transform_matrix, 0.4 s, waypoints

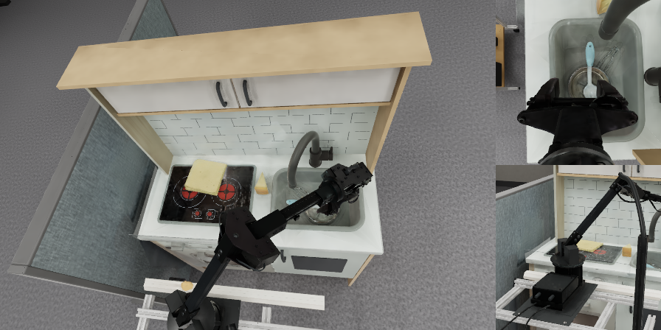R 299 -266 141, 1 42 -91, 100 0 1, 55. Camera 8 -250 828, 47 23 -85, 14 -97 -19
matrix: -0.004 1.000 0.007 0.299 0.905 0.001 0.425 -0.266 0.425 0.008 -0.905 0.141; gripper: 0.055

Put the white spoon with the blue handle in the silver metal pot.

matrix: -0.012 1.000 -0.025 0.297 0.906 0.022 0.423 -0.267 0.423 -0.018 -0.906 0.142; gripper: 0.056
